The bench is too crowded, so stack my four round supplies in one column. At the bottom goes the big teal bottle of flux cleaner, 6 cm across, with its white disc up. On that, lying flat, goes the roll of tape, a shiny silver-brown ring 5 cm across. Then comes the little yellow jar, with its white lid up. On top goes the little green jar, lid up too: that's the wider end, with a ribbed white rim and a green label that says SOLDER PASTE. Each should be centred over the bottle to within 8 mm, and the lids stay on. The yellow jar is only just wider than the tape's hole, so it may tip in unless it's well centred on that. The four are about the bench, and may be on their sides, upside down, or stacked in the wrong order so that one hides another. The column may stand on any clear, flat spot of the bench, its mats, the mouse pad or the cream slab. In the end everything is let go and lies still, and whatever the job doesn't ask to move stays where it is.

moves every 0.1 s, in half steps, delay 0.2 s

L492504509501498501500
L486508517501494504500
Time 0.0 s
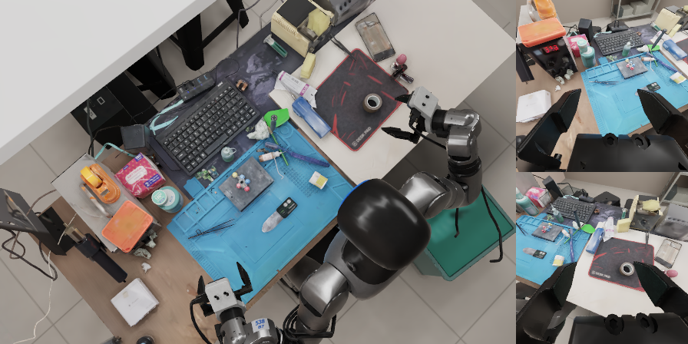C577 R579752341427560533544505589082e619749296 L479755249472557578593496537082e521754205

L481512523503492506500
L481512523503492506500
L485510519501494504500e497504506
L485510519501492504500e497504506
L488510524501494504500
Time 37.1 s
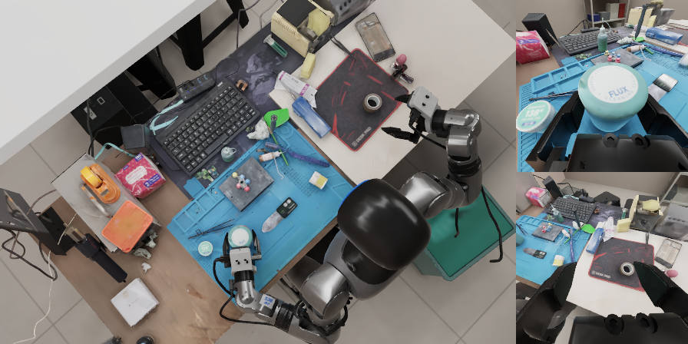C577 R579752341427560533544505589082e619749296 L489791273489534593599499512062e536764216

L504516501
L500500500500500500490
hold
hold
hold
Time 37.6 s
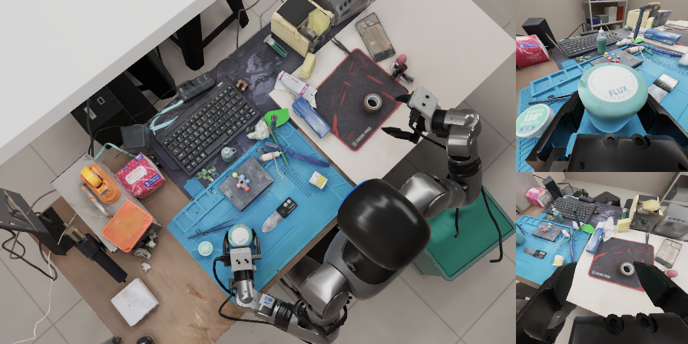C577 R579752341427560533544505589082e619749296 L489791274489532594599500511062e536765216

hold
hold
hold
L500502500499502501521
L500502500499500501521
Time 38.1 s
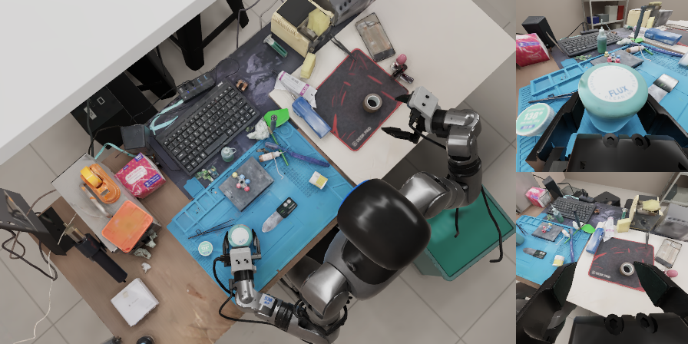C577 R579752341427560533544505589082e619749296 L489791274489533594599500511062e536765216

L500502500500500500518
hold
hold
hold
hold
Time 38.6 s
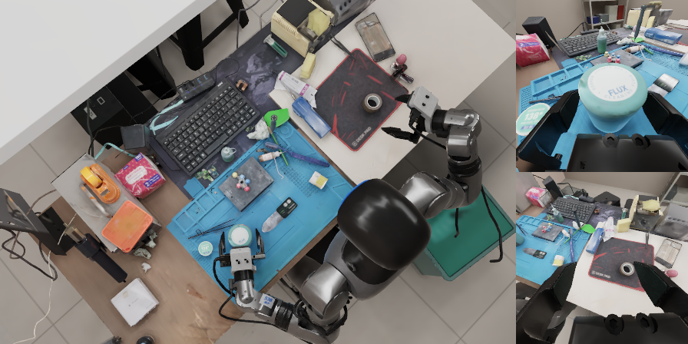C577 R579752341427560533544505589082e619749296 L489791274489533594599500511081e536765216

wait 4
R502510507 L503494491
R503518514501498499500 L504488482
R506526520 L502480474
R506528523500496497500 L501480473
R505520515e511488491 L498484482
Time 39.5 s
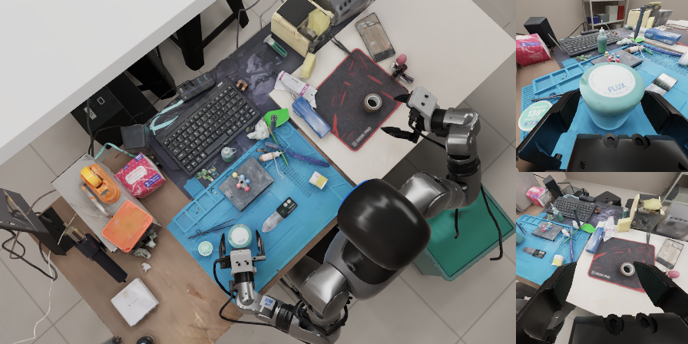C577 R579753342427560532544505590082e619749295 L489791273489533594599500512081e537764215

R503518517e514484497 L498484482
R496516518500496500500 L500482477500502503500
R495518526501496501500 L499480472
R496520527501494499500 L499478472
R499520527 L499478472
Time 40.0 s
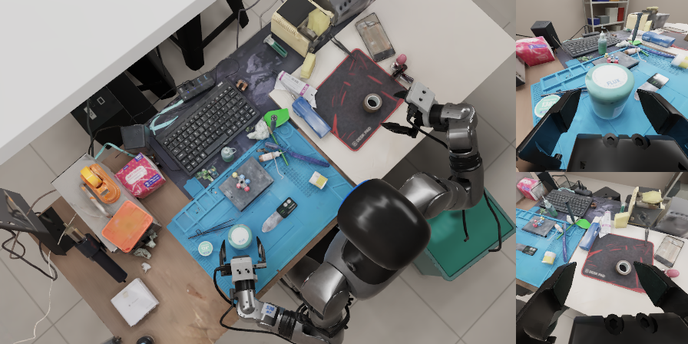C577 R580759347428562531543505590082e620748295 L490788268489532594599500512081e538762213

R501520528 L499478472
R501520528503498497500 L498476470497500503500
R500514520e504490510 L498482479
R506516517501496496493e506488506 L494480483
R509518514503494497493 L493476485500502503500
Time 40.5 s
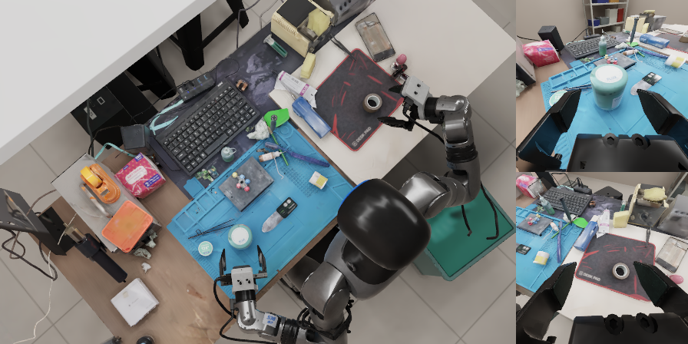C577 R580763352427562529540505591082e619748298 L490784262488532594599501512081e540760209

R512520517 L493472482
R514522517503494497500 L493470482
R514522517 L493470482497500503500
R516524518503494497500 L491470480
R514522517503494497500 L493470482
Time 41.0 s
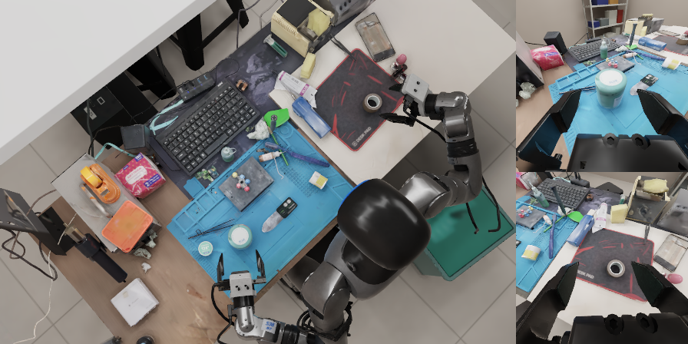C577 R582768355427563527538504592075e619747299 L489779259489532594599502511081e539758207

R514524514503496497500 L493474482
R512524511 L497480483
R511526508501496499500e503494506 L497482483
R510526507e503492506 L497484486499500499500
R509522508 L497486486
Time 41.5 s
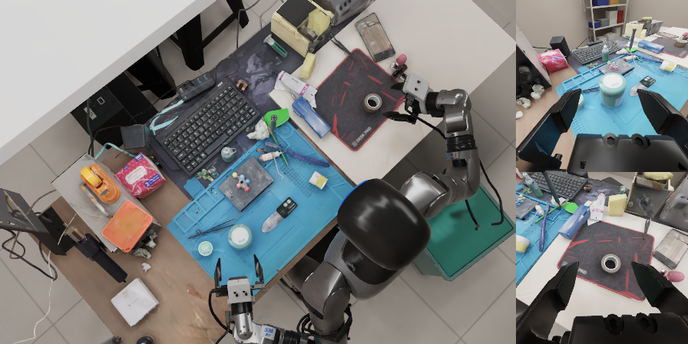C577 R585774358428564526536503593075e618748300 L488774256488532594599503512081e539756205

R506516508504496501500 L496488487
R503514508 L496488487499500499500
R504512507 L497488489
R504512507 L498490487
R506510506 L498492490499500499500
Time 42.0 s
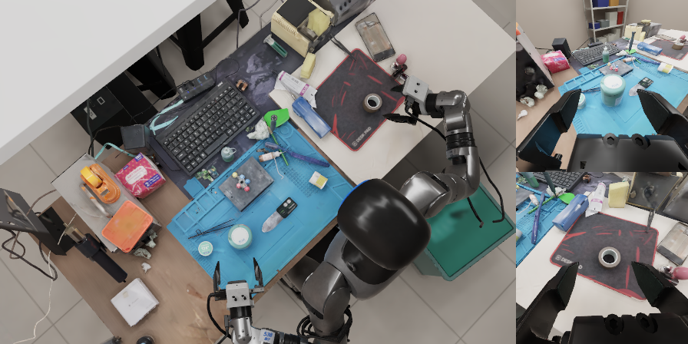C577 R587780359428565524534503594075e618747301 L488772255488531594599502512081e539755204

R504510504 L497494492
R501508504500498500500 L497496494
R500508503e502492507 L497498494
R500506503e504492507 L497498494
R500502506 L497498494
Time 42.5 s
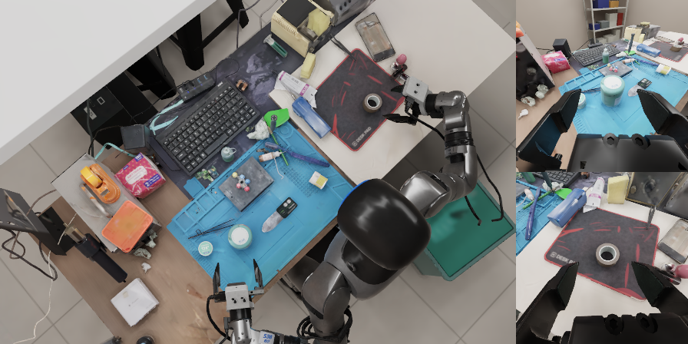C577 R588783360428565524534502594075e617748303 L488770254489531594599501512081e539754203

R497502506 L499498496
R497500509
R497498509504498501500
R499500507
R500502506
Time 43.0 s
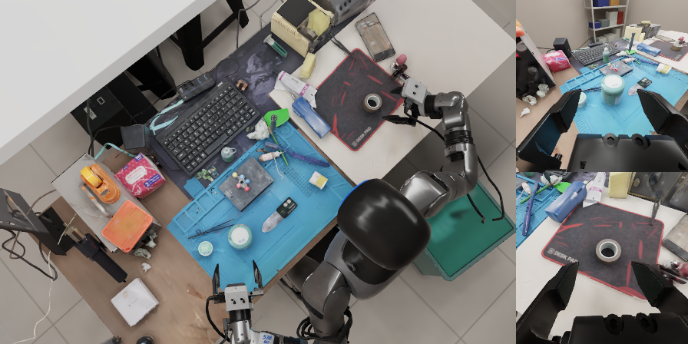C577 R589786360428566523533503594075e617747303 L487770253489532594599501512081e538754203

R500502506
R500502506
R500502506
R500502506
R500502506
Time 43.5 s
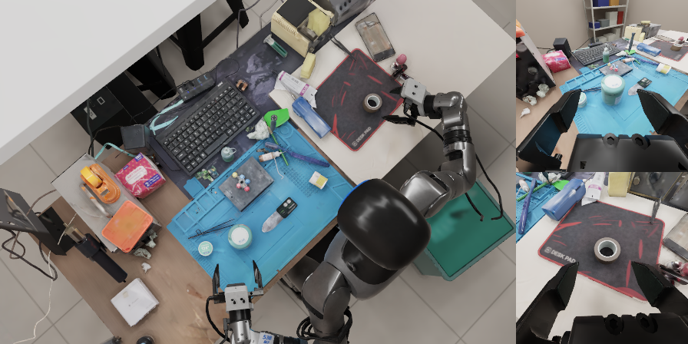C577 R589787360428566523533502595075e616748304 L487770253489532594599501512081e538754203

R499500504
R499498504
R499496504
R497496503
R497494503
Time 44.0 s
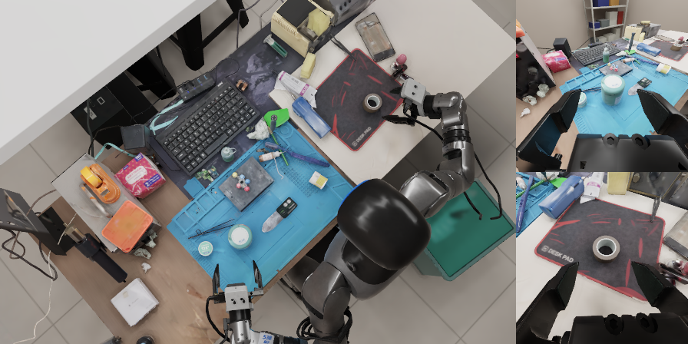C577 R589788361428566523533502594075e616748305 L487770253489532594599501512081e538753203

R497494503
R497494503
R499494501
R499496501
hold
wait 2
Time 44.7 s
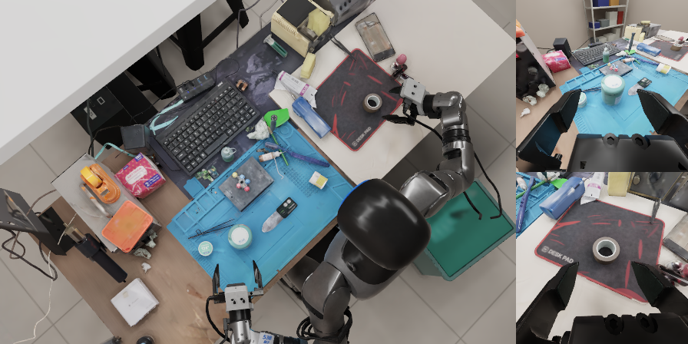C577 R589788361428566523532501595075e616748305 L487770253489532594599501512081e538753203

R494504506
R486512509500498500500
R482516513
R486520509
R489520506
R489520503
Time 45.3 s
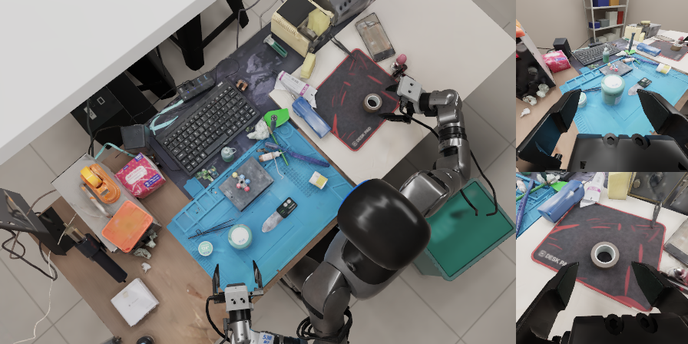C577 R586789363427564523531501595075e614749307 L487770253489532594599501512081e538753203

R487518502
R487520499
R487518499
R490516499
R490514499
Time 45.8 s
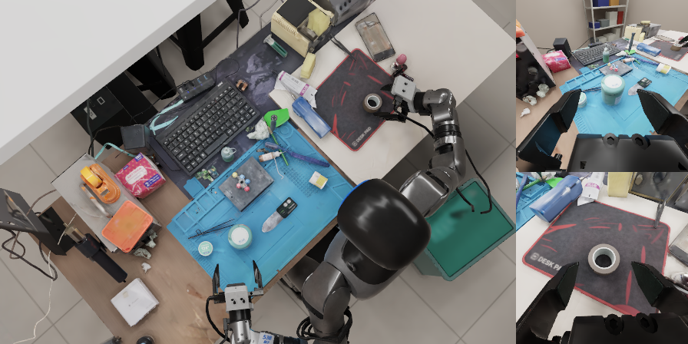C577 R584791364428565523531501595075e612750309 L487770253489532594599501512081e538753203

R490514499
R489514500
R492514500
R490514499
R491514497
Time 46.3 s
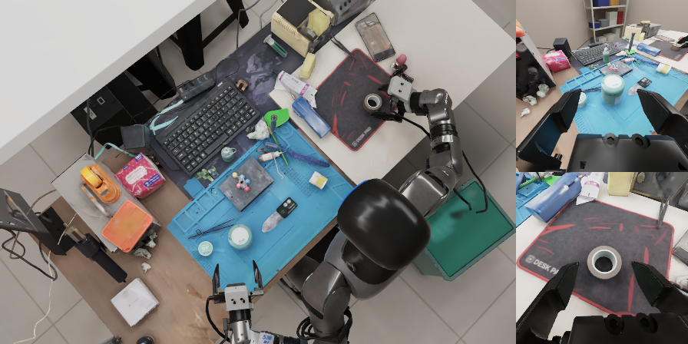C577 R582793365428565523531501595075e611750309 L487770253489532594599501512081e538753203

R490512499
R490512499
R490512499
R491512497
R491510497
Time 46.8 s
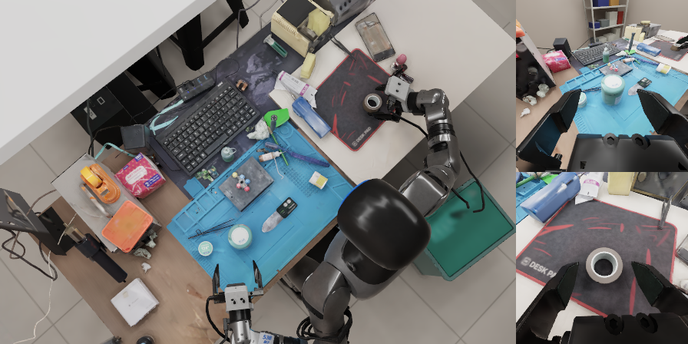C577 R581794365428565523531501595075e610751310 L487770253489532594599501512081e538753203

R491512497
R490512499
R491510497
R494510497
R494508497
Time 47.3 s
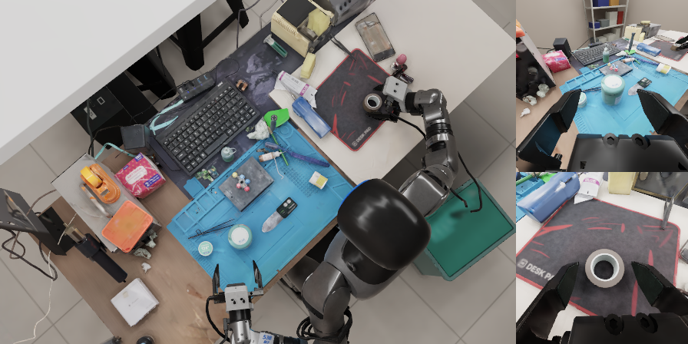C577 R580795365428565523531501595075e609751311 L487770253489532594599501512081e538753203

R494510497
R493508496
R493508496499500499460
R494506497499500499460
R494506497499500499460
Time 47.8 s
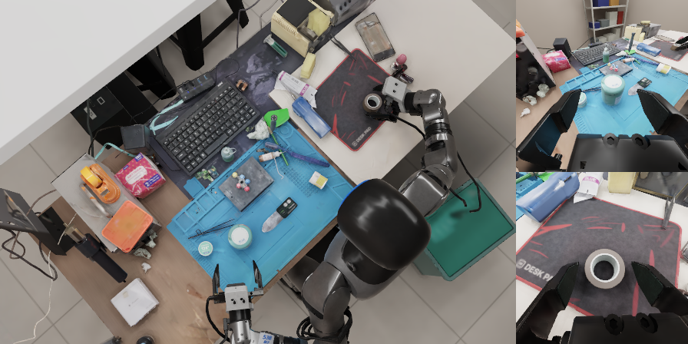C577 R580796365428565523531501595068e608751311 L487770253489532594599501512081e538753203

R496506496499498499460
R496506496499498499460
R496506496499498499460
R497506497
R497504497
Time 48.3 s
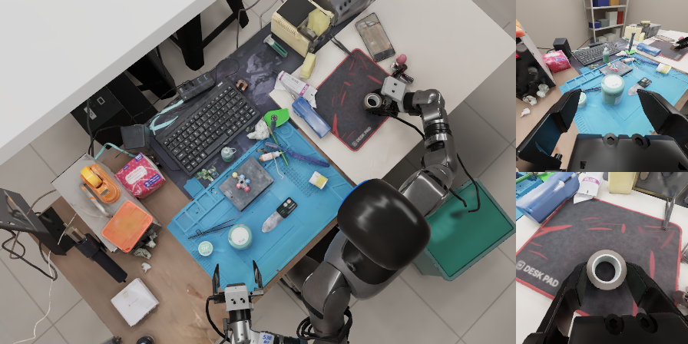C577 R579796366428565523531501595049e608751311 L487770253489532594599501512081e538753203

R500504497
R500504497
R500504497
R500504497
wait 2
R491480492
R483456486
R457432470499492504490
R429410465502486513490
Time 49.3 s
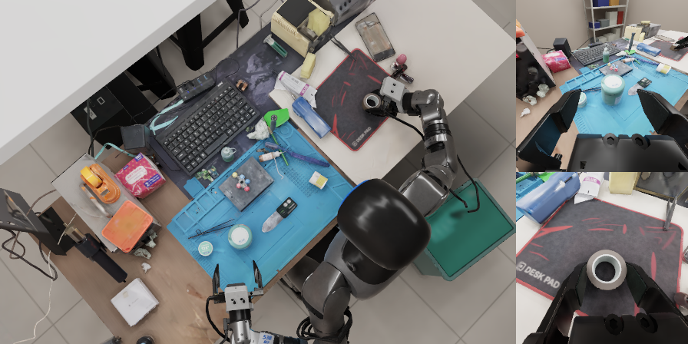C577 R579795364429567522531501595049e609752310 L487770253489532594599501512081e538753203

R434426470503484514490
R454450478502488510490
R469468486500490508490
R471472486500490508490
R473472485502490507490
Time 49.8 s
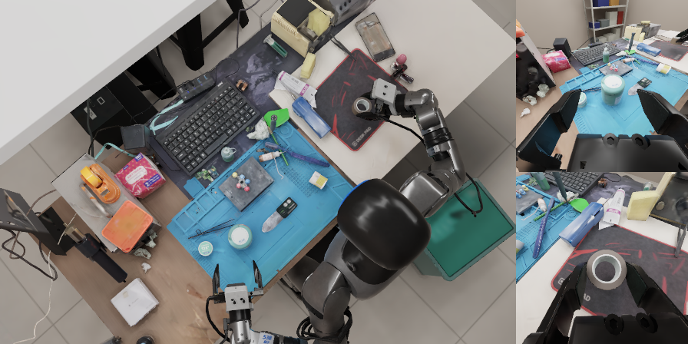C577 R568784357425564515523504597049e612751306 L487770253489532594599501512081e538753203

R471470486502490507490
R473472485502490507490
R476476488500490506490
R476476488502490507490
R474476486500490506490
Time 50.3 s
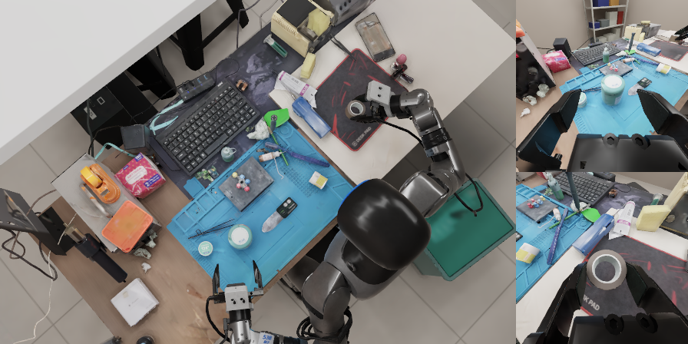C577 R564781354422562510517507598049e612751306 L487770253489532594599501512081e538753203

R473474485503490506490
R471474484501490504490
R470474485503490506490
R470474485503492506490
R471474484503492506490
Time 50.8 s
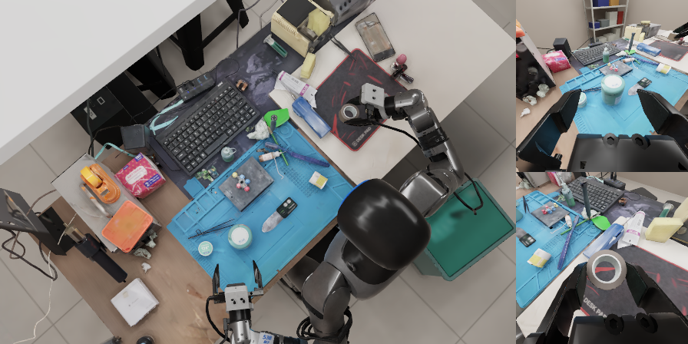C577 R558778350420560503510509599049e611752306 L487770253489532594599501512081e538753203

R474478486501492504490
R474480486500492506490
R474480484500492506490
R473478482501490504490
R471478481501490504490
